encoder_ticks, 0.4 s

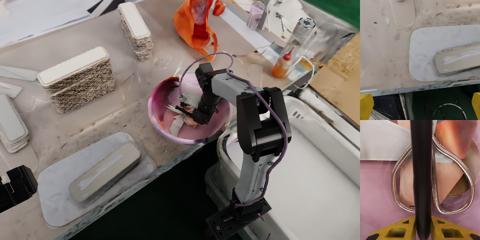R joints -13 110 75 -52 -7 -48, 355 -290 46, 8 11 -99, 58 -81 -4, 13. L joints 13 77 97 -83 6 10, 274 278 312, 47 0 -88, 3 -100 1, 94. Camera 9 22 811, 42 -27 -86, -48 -88 4
1900,3298,2903,1460,1969,1504,13,2195,2923,3153,1104,2112,2163,94

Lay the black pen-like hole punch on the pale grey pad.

1900,3246,3025,1313,1967,1504,0,2195,2923,3153,1104,2112,2163,94
